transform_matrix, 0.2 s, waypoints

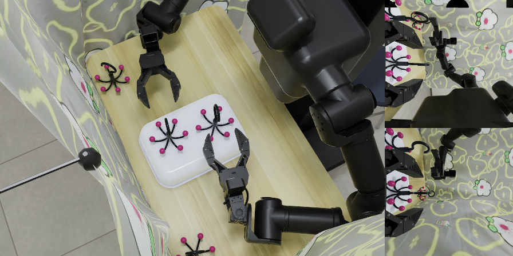R 374 -80 211, 21 98 0, 98 -21 0, 80. L 252 88 214, -25 -97 1, -97 25 0, 79. Camera 514 413 1316, -16 -32 -93, -90 45 0
right matrix: 0.005 0.977 0.212 0.374 0.001 -0.212 0.977 -0.080 1.000 -0.004 -0.002 0.211; gripper: 0.080
left matrix: 0.002 -0.967 -0.255 0.252 0.005 0.255 -0.967 0.088 1.000 0.000 0.005 0.214; gripper: 0.079

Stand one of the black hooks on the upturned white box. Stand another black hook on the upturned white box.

right matrix: 0.003 0.977 0.212 0.374 -0.002 -0.212 0.977 -0.080 1.000 -0.003 0.002 0.212
left matrix: 0.003 -0.968 -0.253 0.253 0.008 0.253 -0.968 0.089 1.000 0.001 0.009 0.214; gripper: 0.080
